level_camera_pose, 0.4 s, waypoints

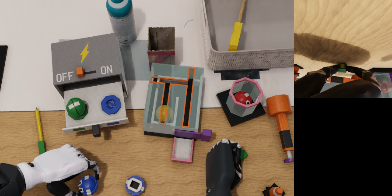R 160 867 201, 62 71 33, -47 0 88, 11, tips -16 98 166, -15 137 176, -33 104 137, -39 104 115, -53 104 115. L -190 824 131, 46 70 -54, 74 3 67, 42, tips 42 103 149, 42 169 146, 50 117 106, 63 116 91, 86 113 82. Camera 876, -6 92 38, 100 6 0
R540717300562571533453500588011t500500500i500500500m500500500r500500500l500500500 L453706283546570446574503567042t500500500i500500500m500500500r500500500l500500500

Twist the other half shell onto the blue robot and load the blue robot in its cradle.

R541716301562571533454500589000 L453706283546570446574503567031
